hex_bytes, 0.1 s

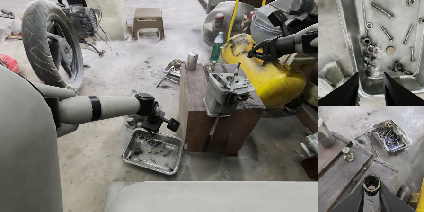R 351 297 548, -47 58 67, 83 2 56, 18. L -24 602 403, 1 100 -1, -39 0 -92, 32. Base. Camera 723, 0 73 68, 100 1 0

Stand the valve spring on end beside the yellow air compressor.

7DF80D83F7ED7FD7FBF458127EF83F7F97F4804A0D800800800
